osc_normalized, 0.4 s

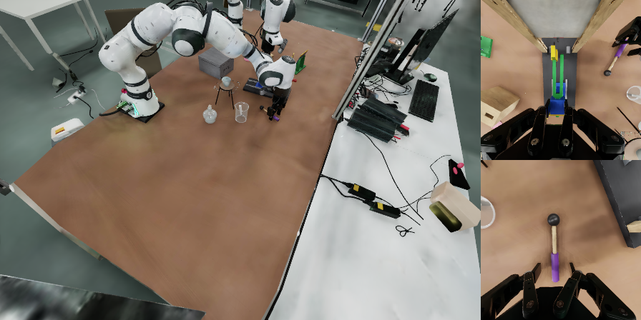R 659 -198 15, 0 0 -100, 32 95 0, 66. L 473 16 151, 0 -1 -100, 14 -99 1, 33. Camera 860 -1147 876, -22 54 -81, 89 46 7

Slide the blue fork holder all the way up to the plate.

[0.000, 0.000, 0.000, 0.000, 0.000, 0.000, -0.49, 0.005, 0.001, 0.000, -0.003, -0.002, 0.003, 1.00]
